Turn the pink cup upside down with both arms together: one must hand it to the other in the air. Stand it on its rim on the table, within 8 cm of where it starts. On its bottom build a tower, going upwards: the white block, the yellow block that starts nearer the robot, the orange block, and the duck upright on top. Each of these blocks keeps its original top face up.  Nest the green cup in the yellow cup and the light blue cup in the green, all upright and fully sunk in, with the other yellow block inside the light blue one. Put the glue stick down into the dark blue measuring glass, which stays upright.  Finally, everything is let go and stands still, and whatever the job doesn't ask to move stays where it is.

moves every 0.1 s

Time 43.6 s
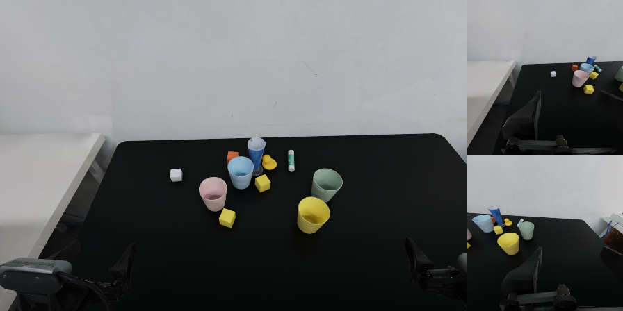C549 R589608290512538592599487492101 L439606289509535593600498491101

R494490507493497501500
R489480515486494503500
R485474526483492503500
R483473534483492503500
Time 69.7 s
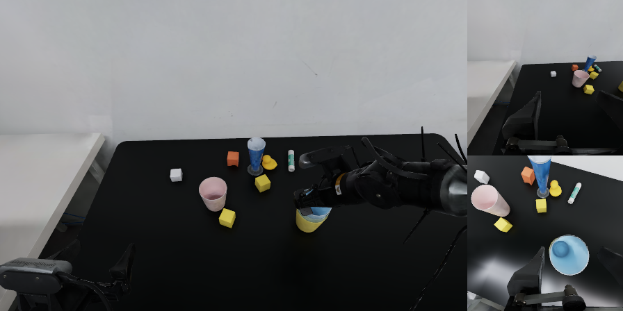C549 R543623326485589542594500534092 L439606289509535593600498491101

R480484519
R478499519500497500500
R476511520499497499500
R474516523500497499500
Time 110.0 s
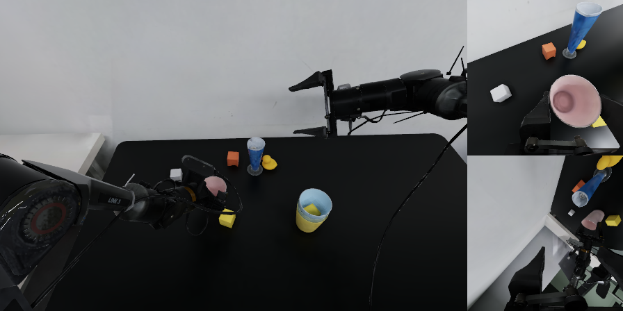C549 R530588358410536523507567426090 L482639340535570562587500450074

R493499500 L502470502
R491499501 L505467506503496492500
R488499502 L507464509504493486500
R490500503 L506471508504494488500
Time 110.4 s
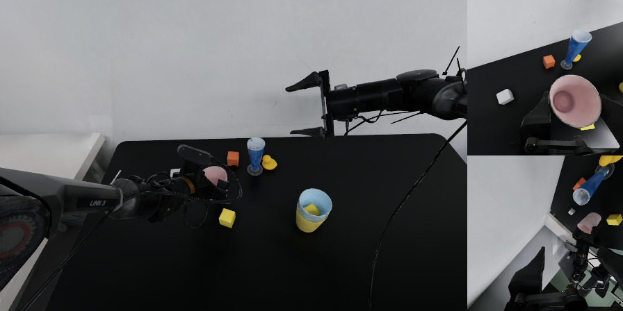C549 R528588358409536522508567426090 L483629342538566565589493455074

R490499503 L508469511505493485500
R489499503500501500500 L509468513507492483500
R487499504 L510465515507490478500
R486499504 L510463516508490476500
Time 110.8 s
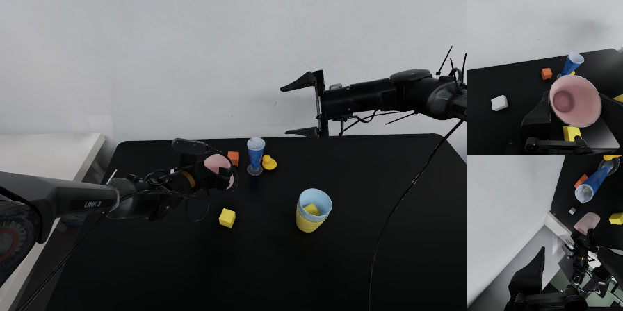C549 R525587358409536522508567426090 L486621346542555572590480462074

R485499504500500500500 L509462515507491476500
R486500504 L507461513507491476500
R486501504 L506461512507492475500
R486502504 L505460512508492475500
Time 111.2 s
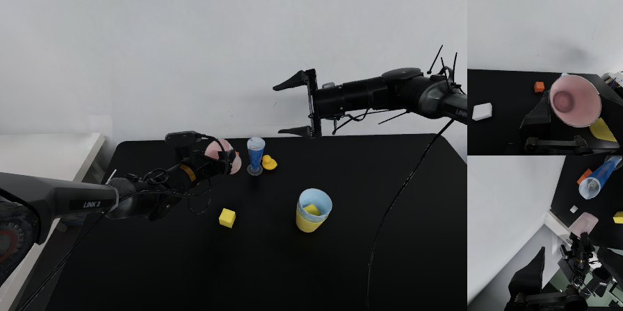C549 R521587358409535521509567427090 L488613350546540579587462469074

R486502504 L503459510508493475500
R486502504 L501460509507494475500
R486502504 L500460507507495474500
R486502504499501501500 L499459506507495474500
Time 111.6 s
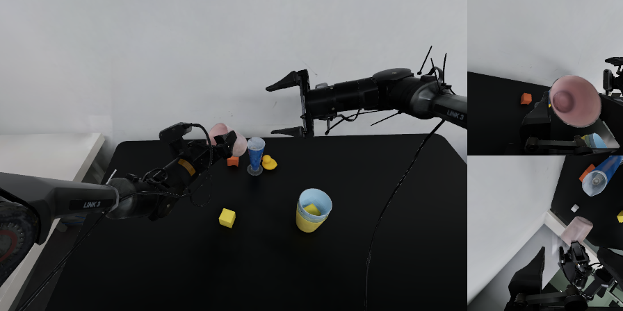C549 R517587358409535521509567427090 L490600353549519585574440471074

R486502503 L497461505507495476500
R488501503 L495466503506496479500
R489501503 L496470502505497483500
R492501504 L497479500504499488500
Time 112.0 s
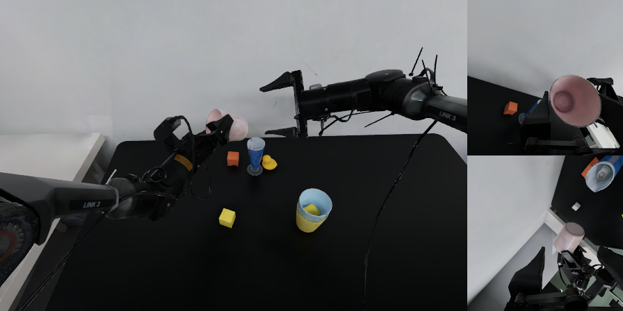C549 R514587357408535521509567427090 L489592355548504588561427471074

R493502504 L497482499504499490500
R494502504 L497482499504499491500
R494502503 L497484499503499492500
R494501503 L497486499502499492500
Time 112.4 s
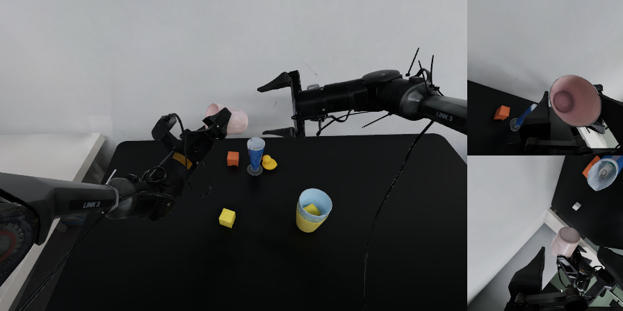C549 R512587357408535521509567427090 L489588355547498588555422469074

R494501503 L497486499502500492500
R494501503 L497484499503500492500
R494501504 L497485498503500493500
R495502504 L498488499503500495500
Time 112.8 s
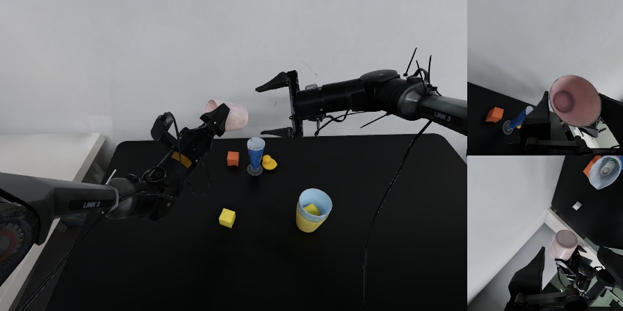C549 R511587357408535521509567427090 L488585355546493588549419468074

R496502503 L497491499502499497500
R497502503 L497493499
R498502503 L498494499
R498502503 L499494499
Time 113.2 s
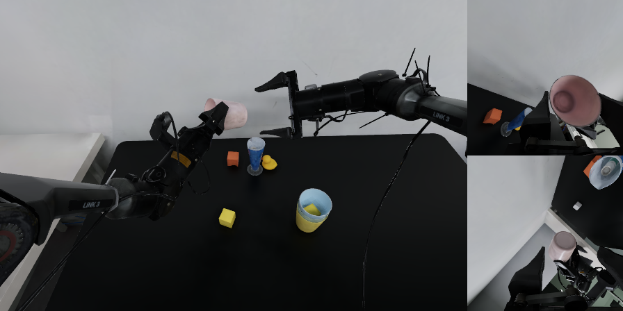C549 R511587358409535521509567426090 L488584355546492589549419468074

R498501502 L499495498
R498500502 L500496499
L500498499
hold
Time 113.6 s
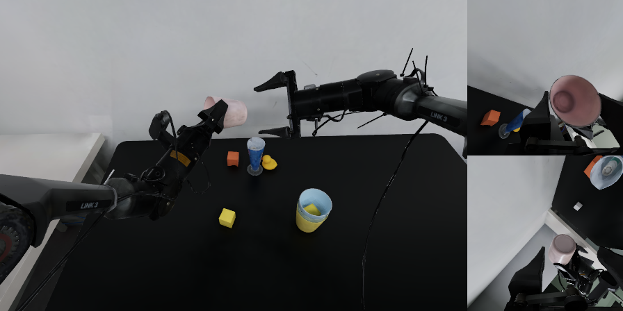C549 R510587358409535522508567426090 L488583355545491589548419467074

hold
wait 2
R489502501
R480503501500501500500
R476503501
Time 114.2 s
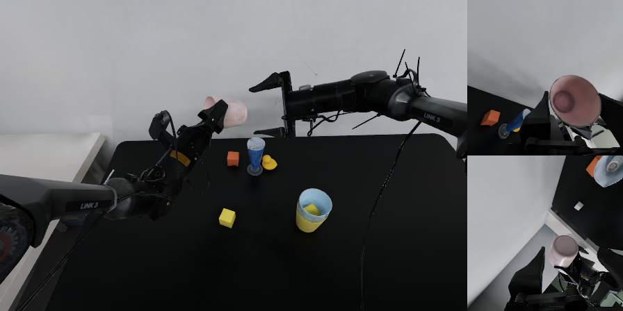C549 R507588358409535522508567426090 L488583355545491589548419467074

R483501501
R487500501
R488500501
R488501502
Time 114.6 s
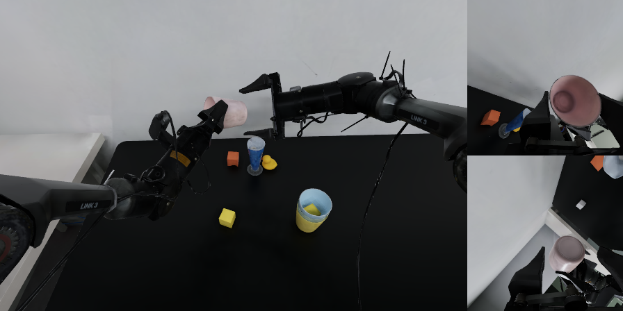C549 R502589359409535522508567426090 L488583355545491589548419467074

R489501501
R490501500
R491500500
R491500501
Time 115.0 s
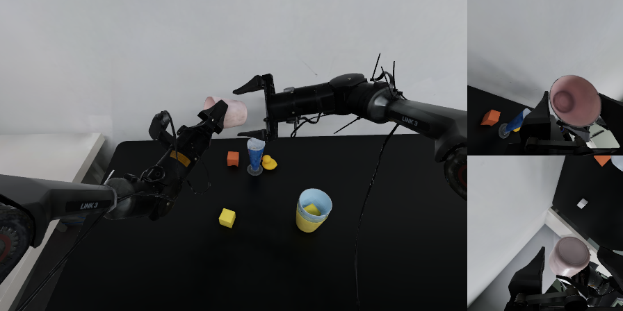C549 R498589359409535522508567426090 L488583355545491589548419467074

R492500501
R495500501
R498500500
hold
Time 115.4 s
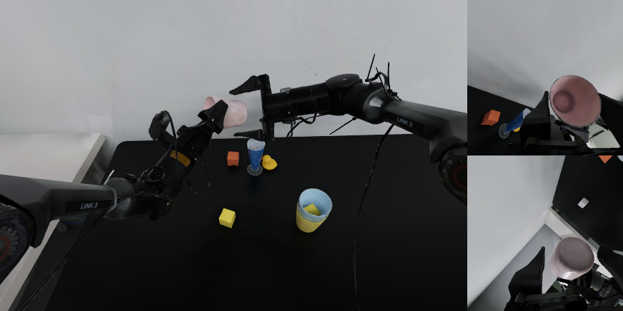C549 R496589359409535522508567426090 L488583355545491589548419467074

hold
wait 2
R500499500500501500464
R500500500500501500464
R500500500500500500479
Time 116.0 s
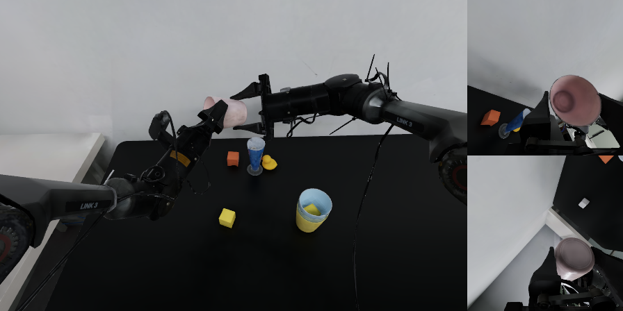C549 R496589359409535523507567426060 L488583355545491589548419467074

R500499499500500500495
R500499499500500500495
R500500499500500500495
R500500499500500500505 L500500500500500500527
L500500500500500500527
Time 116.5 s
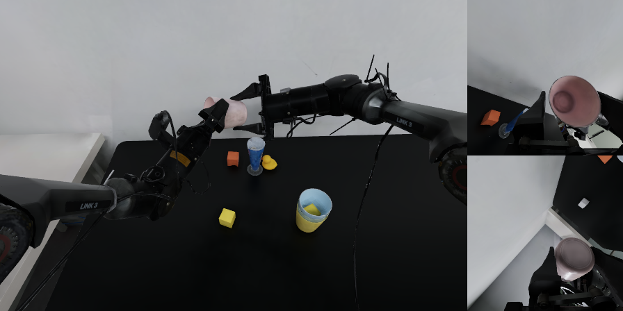C549 R496590359409535523507566426060 L488583355545491589548419467092

L500500500500500500516
R500498500
R500498500
R500498500
R500498500
L496502492
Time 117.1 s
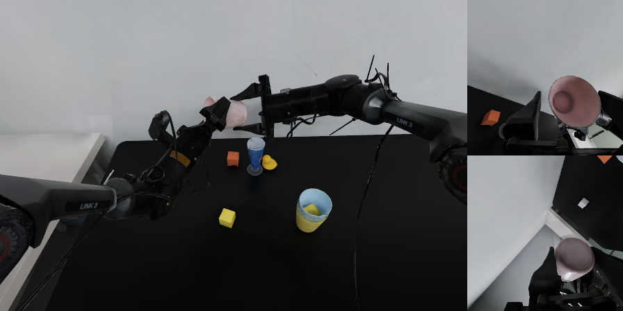C549 R496590359409535523507566426060 L488583355545491589548419467100

L491503484
L488503478
L486502477500500501500
R499504497504498494500 L484500480500499504500
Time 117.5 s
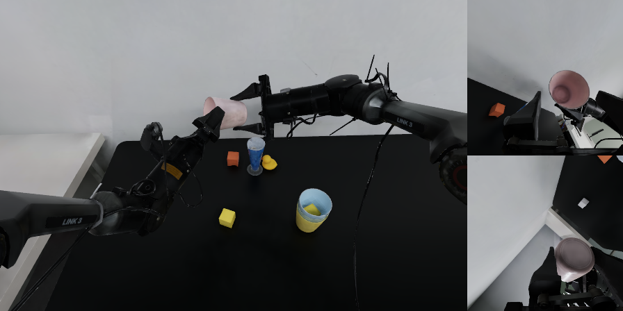C549 R496590359409536523507567426060 L484584348545492589548419468100

R499509494509497488500 L483500482499498507500
R500511493513495483500 L482502484498497511500
R502513494515495481500 L482506486497497513500
R504512495516495480500 L483508490496497514500
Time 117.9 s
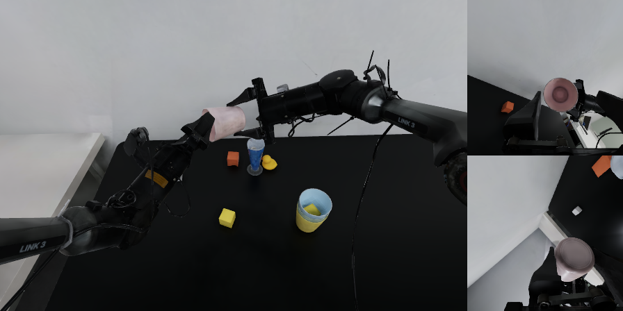C549 R496592356415547523522573435060 L479583342543496590556423470100

R505511497517495481500 L483508492496497514500
R507509499517495481500 L484508493495497515500
R508508500517495481500 L485508493495497515500
R508508501517495482500 L485509493494497515500
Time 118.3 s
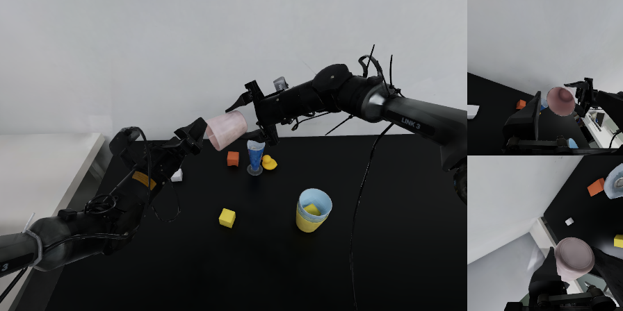C549 R497594355423558528541577451060 L474583340540505591568431474100

R507507502518495482500 L484509493494497515500
R507508504518494482500 L483509492494497515500
R507509505518494482500 L482510491494497515500
R507510506519494483500 L482510490494498515500
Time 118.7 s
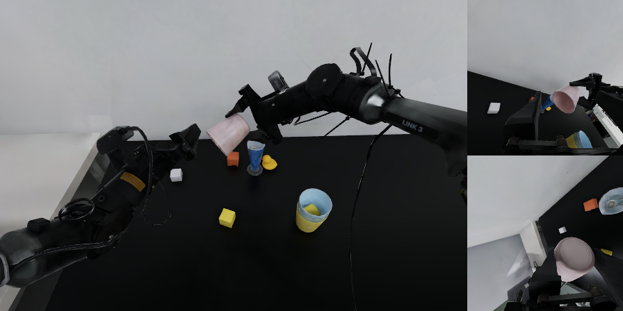C549 R498596355432565534557576469060 L469584337537515592578441479100

R506510507519494483500 L482510490494498515500
R505511507520494484500 L482510489493498514500
R504511507520494484500 L483511487493499515500
R502512507520493484500 L483512485493499515500
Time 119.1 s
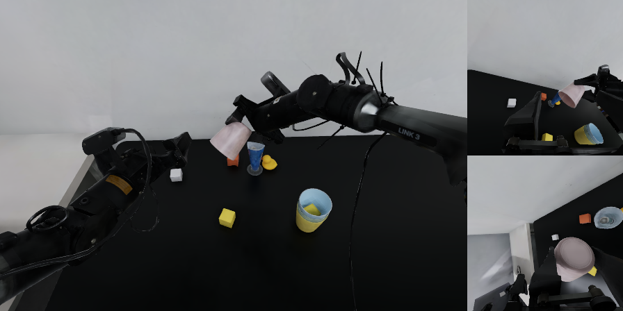C549 R499599356440568542571570488060 L464585333532525591586452483100

R501513507520492484500 L483512485493499515500
R500514507520491484500 L482512484493500514500
R499515506520490484500 L482512483492500513500
R497517505519490485500 L482513481492500513500
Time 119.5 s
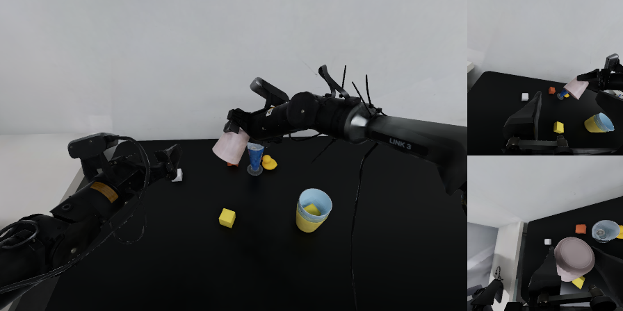C549 R498603357446567550581558509060 L459587327528534590592464485100

R496520504519489485500 L483513480492500514500
R495523502519489485500 L483513479492501514500
R494526501518488484500 L483513479491501515500
R493526499518488485500 L483514478491501514500
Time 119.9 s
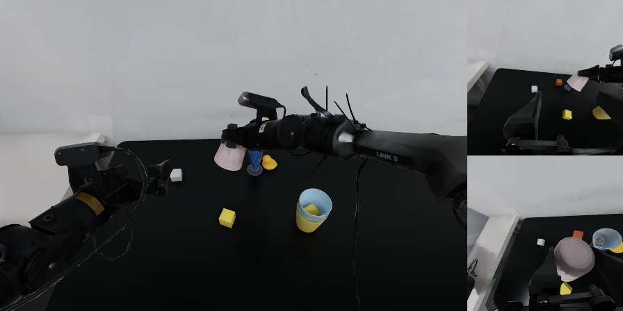C549 R496609357449565556586542529060 L455589321523544587596475487100

R492526498518487485500 L483514477491502514500
R491527496518487486500 L483514476491502514500
R490527495518486486500 L484515474491503513500
R489530493518486486500 L484515473490503512500
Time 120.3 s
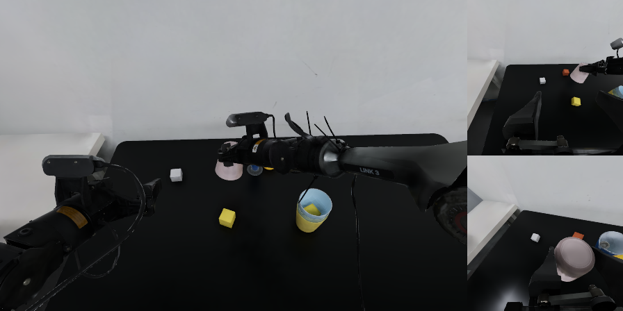C549 R493617354450562560585523547060 L450592313518554582598489485100

R489531492518486487500 L486515473490503511500
R492523494513489491500 L490512481493502508500
R494521496509492494500 L492510485494501506500
R495519498507494496500 L494508489495501504500
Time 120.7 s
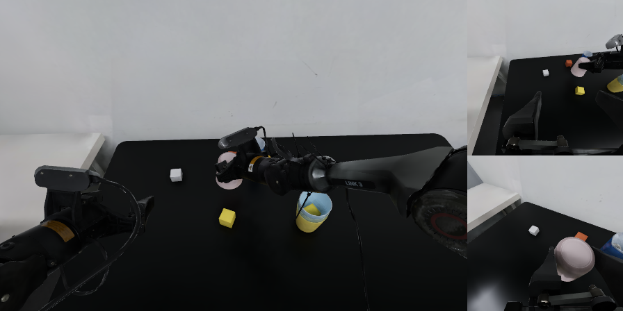C549 R491624352449559562580508559060 L447595307516560578598496483100

R496519498506496497500 L494508490495501504500
R497519497505496497500 L495507491496501504500
R497517497504497497500 L496506492496500503500
R497514498503497498500 L496506493497500503500
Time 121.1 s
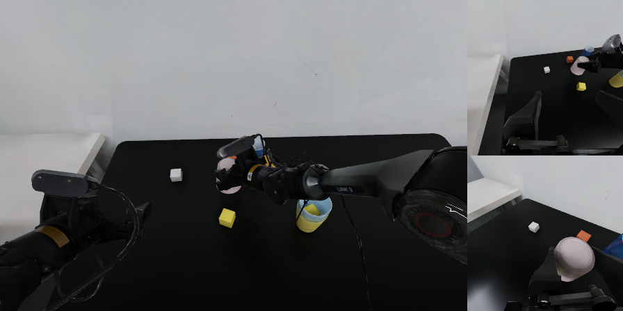C549 R490629351448558563579504561060 L446595304515562577598499482100

R497513498503497498500 L495506494497500503500
R498513499503498498500 L496506494497500503500
R498513498503497498500 L496506494497500503500
R498511498503497498500 L496506495497500502500
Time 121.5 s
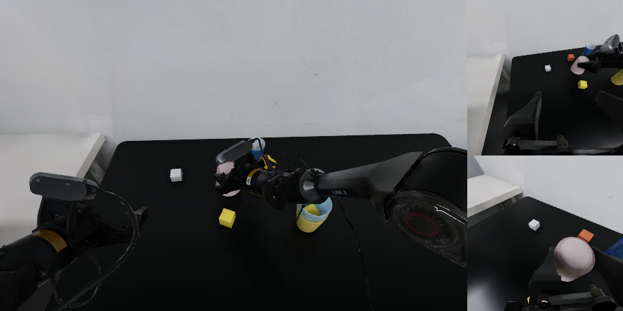C549 R490631351448557563578502563060 L445596303514563576598500481100

R499508499 L497505496497500502500
R499506499 L498504497497500501500
R499505499 L498504498
R499505499 L498503498
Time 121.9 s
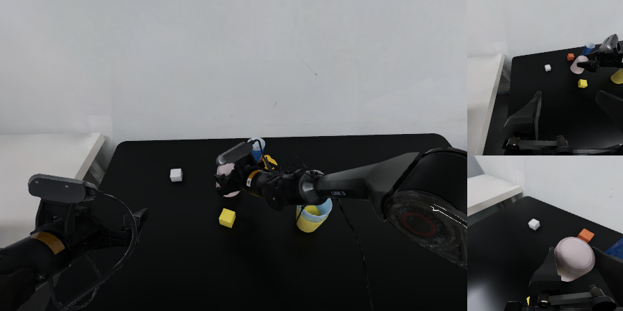C549 R490632351448557563578501563060 L445596302514563576598501481100

R499505499 L498503499
R499504499 L499502499
R500503500
hold
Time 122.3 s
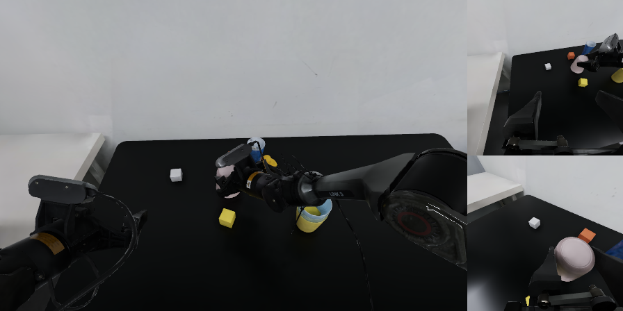C549 R490633350447557563577500564060 L445597302514564575598501481100

hold
hold
hold
R500505500
R500509500
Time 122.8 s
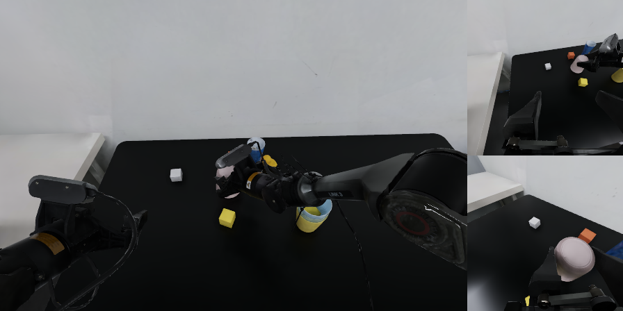C549 R489634350447557563576499564060 L445597302514565575598501481100

R500512500499500500500
R500511499
R500509500
R500508501
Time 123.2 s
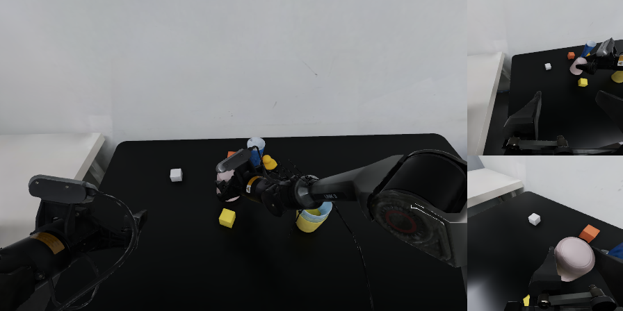C549 R489638350447557563576499565060 L445597302514565575598501481100

R501508501
R500507501
R500504501
hold
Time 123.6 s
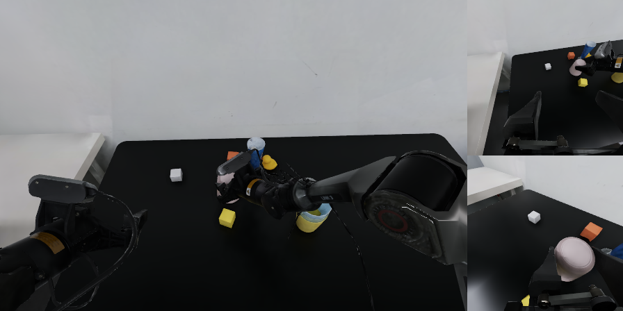C549 R489640350447557563576499565060 L445596302514565575598501481100

hold
hold
hold
hold
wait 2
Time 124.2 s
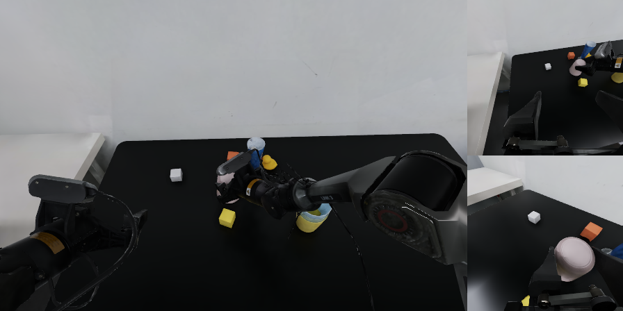C549 R489640350447557563576500565060 L445596302514565575598501481100

R500499500500500500524
R500500500500500500524
R500500500500500500514
hold
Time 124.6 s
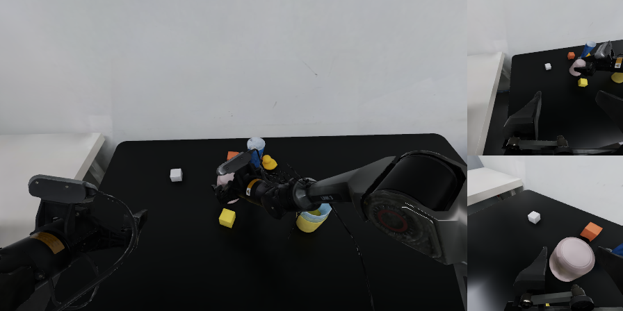C549 R489640350447557563576500565083 L445596302514565575598501481100

hold
hold
R506493493 L501498515496499500495
R512487485 L503495529491497500495
R513485484 L503494530491497500500
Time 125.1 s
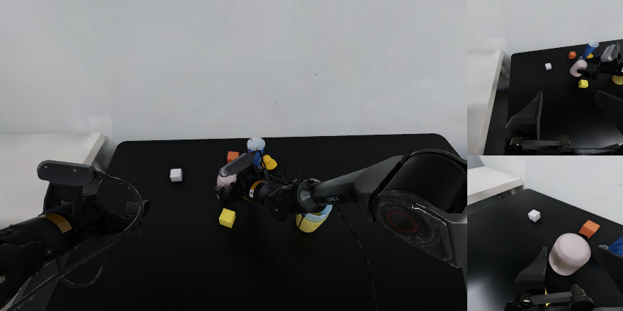C549 R492639347447558562576500565083 L445595308513569571599499483096

R519478488500501500500 L502498529491496500493
R524472491499503500500 L503502528491497500494
R529468491499503499500 L503504530490497500500
R524478494498503499500 L503503521493498500500
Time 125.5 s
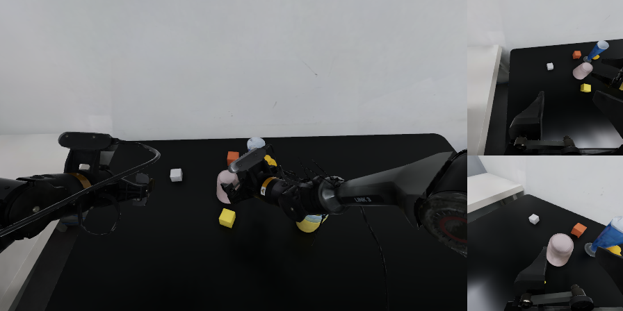C549 R498629344448557564577500563083 L446596318510577563599498487090

R527481494497504498500 L502506520493498500494
R531481493496504498500 L502507523493497500494
R537477492496505497500 L503510528492497500494
R529483494496504498500 L502508521494498500500
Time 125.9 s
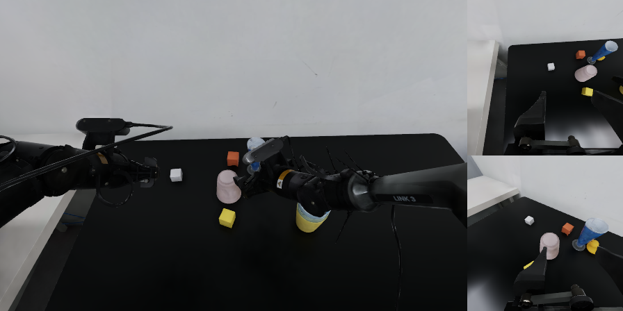C549 R507621343451558565580500560083 L447599326508582557600496491083

R529484492496504498500 L501510520494498500490
R533484490496505498500 L501512522493497501492
R538481488496505497500 L502515526492497501500
R530486491496504498500 L501511519494497500500
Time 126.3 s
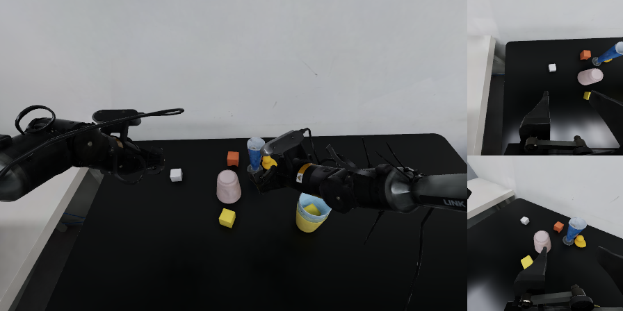C549 R515615341454560566582501557083 L447602334506586551600496494075

R531488489496504498500 L501513518495498500494
R534488486496505498500 L501516519494497500494
R539486483496506497500 L502519522493497501495
R531490487496505497500 L501514516495498501500
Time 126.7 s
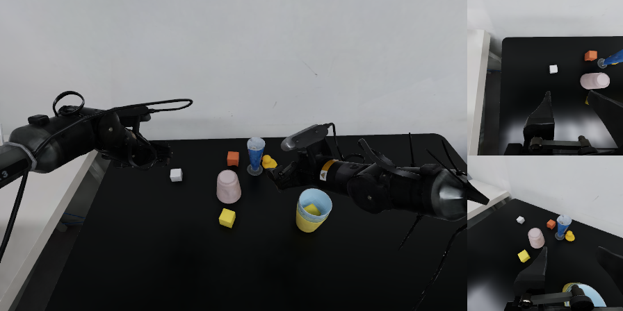C549 R525609338458561567585501552083 L448608341505589545600496497068

R531492486496505497500 L500515515495498501495
R535492483495506497500 L500518517495497501500
R540491480495507497500 L500522519494497501500
R531495484495505498500 L500517513495498501500
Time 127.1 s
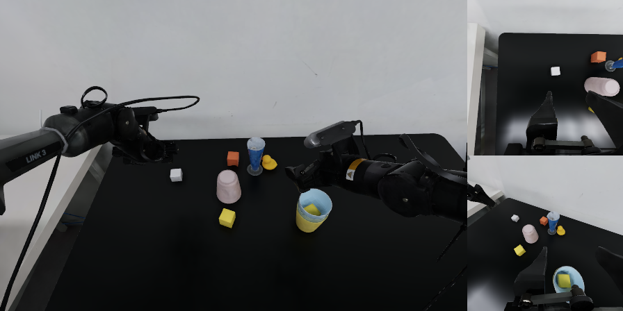C549 R537603333464564568589501546083 L448615348503592539600497501064

R532497483495506498500 L500518512495498501500
R535497481495507497500 L500520514495498501500
R541496478494508497500 L500524516494497501500
R532499482494506498500 L500518511495498501500
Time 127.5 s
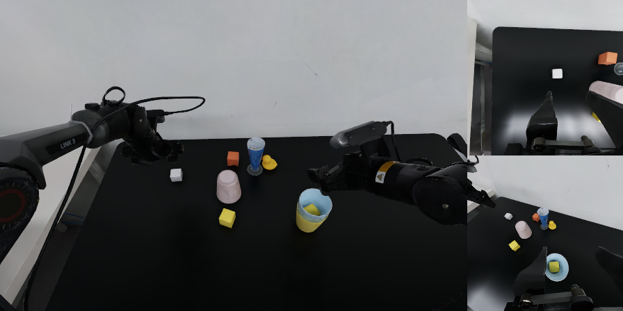C549 R548600328471567569592500539083 L449623353501594534600498504064

R533501483494507497500 L499519510495498501500
R535501482493509498500 L499522511496498501500
R539501481493511498500 L499525512495498501500
R533502484494509498500 L499520508496498501500
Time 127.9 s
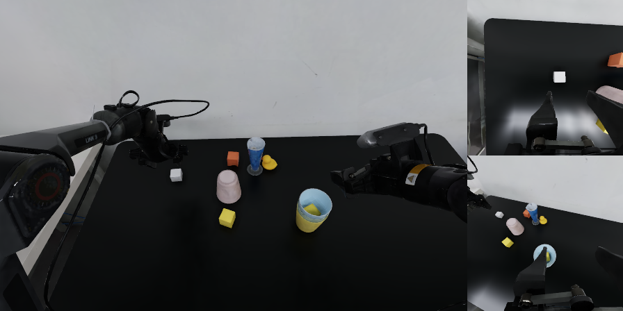C549 R559599324478570568595500530083 L449631357500596528600499506064

R528503485494508498500 L499517506497499501500
R525504486494508498500 L499514505498499501500
R523504487494507498500 L499513505
R520504488494506498500 L499511504499499500500
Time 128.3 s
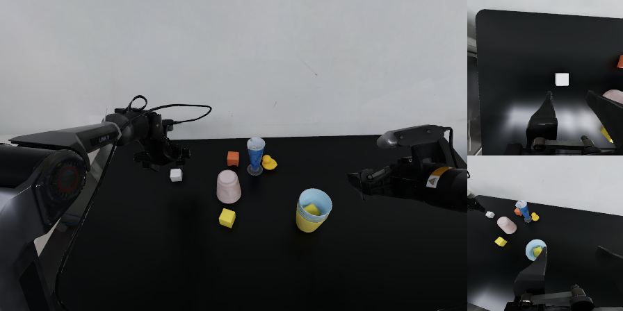C549 R566598321485573567598500522083 L449637358498597525600500507064

R516504490495505499500 L500508504
R513503491496504499500 L500506505500500500500
R512502492497504499500 L500504505
R511502492496503499500 L500504505
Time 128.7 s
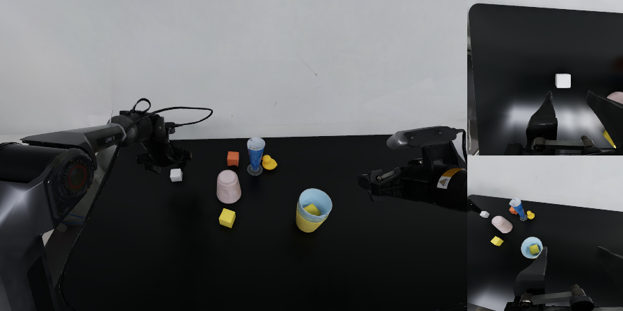C549 R570598320488574566598500518083 L449639359498597524600500508064

R511503492496503499500 L499504504500499500500
R510503492496503499500 L499504505
R507501494497502500500 L499501504
R504501495 L499499502
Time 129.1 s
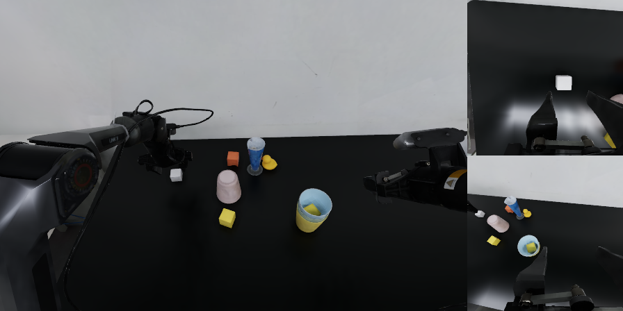C549 R573599318491576565599499514083 L449641360498597523600500508064

R502501496 L499498501
R500501496 L499498501
R500500497 L499498501
R500501497 L499498501
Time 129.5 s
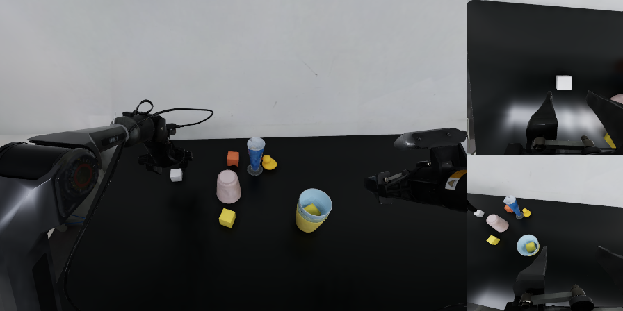C549 R573599318491576564599499514083 L449642360498597523600500508064

R500501497 L499498501
L499498501
hold
hold
